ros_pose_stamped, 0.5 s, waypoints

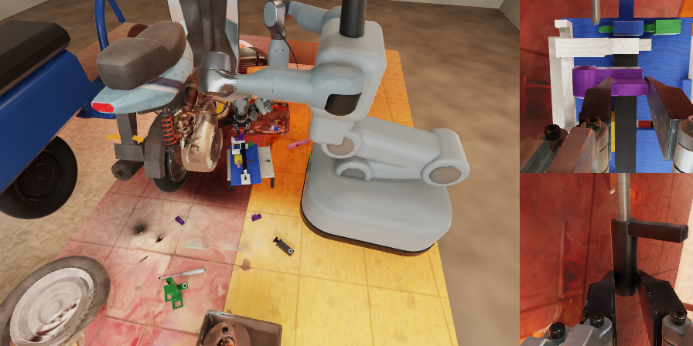R 484 -245 176, 73 24 -64, 61 22 77, 15. L 404 -85 234, 10 -22 -97, -94 -34 -2, 22. Camera 63 880 1126, 16 -63 -76, -97 -25 0
right_pose: {position: {x: 0.4836, y: -0.2448, z: 0.1759}, orientation: {x: 0.526, y: 0.738, z: 0.339, w: 0.252}}
right_gripper: {position: 0.0151}
left_pose: {position: {x: 0.4042, y: -0.0853, z: 0.2342}, orientation: {x: 0.813, y: -0.570, z: 0.103, w: 0.062}}
left_gripper: {position: 0.0219}

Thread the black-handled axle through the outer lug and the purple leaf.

right_pose: {position: {x: 0.4822, y: -0.2386, z: 0.1757}, orientation: {x: 0.531, y: 0.735, z: 0.336, w: 0.255}}
right_gripper: {position: 0.0000}
left_pose: {position: {x: 0.4043, y: -0.0851, z: 0.2343}, orientation: {x: 0.813, y: -0.570, z: 0.103, w: 0.062}}
left_gripper: {position: 0.0000}
